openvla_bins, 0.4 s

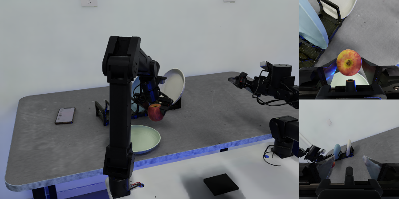R 348 -67 1132, -63 -19 75, 73 20 66, 90. L 27 51 1186, 20 70 68, 87 20 -46, 68. Camera 598, 0 -92 -40

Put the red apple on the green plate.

128 128 128 128 128 128 255 128 128 128 128 128 128 78
